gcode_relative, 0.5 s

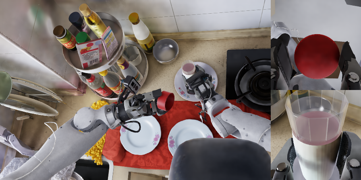R 546 113 100, 80 59 -9, 59 -80 0, 56. L 366 163 334, 33 -94 8, 17 15 97, 58. Camera 117 -10 1131, 31 30 -90, 10 -96 -28

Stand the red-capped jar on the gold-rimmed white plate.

T1 G91 G1 X1.4 Y0.5 Z-13.7 A0.0 B0.0 C0.0 S15.7
T2 G91 G1 X0.0 Y0.0 Z0.0 A0.0 B0.0 C0.0 S17.2
